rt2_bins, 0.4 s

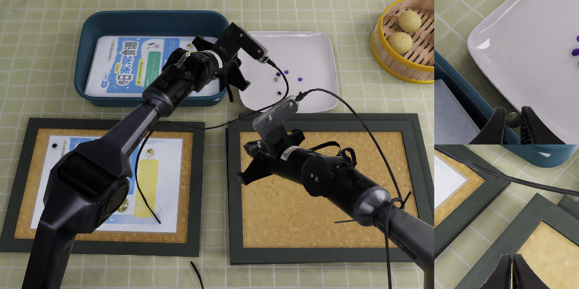R 334 -64 121, 50 47 -73, 66 -75 -3, 0. L 550 -29 107, 61 -36 -71, -67 -72 -20, 9. Camera 3 -7 866, 41 1 -91, 2 -100 0

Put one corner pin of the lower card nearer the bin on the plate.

0 128 128 128 128 128 128 255 122 95 112 129 122 114 255
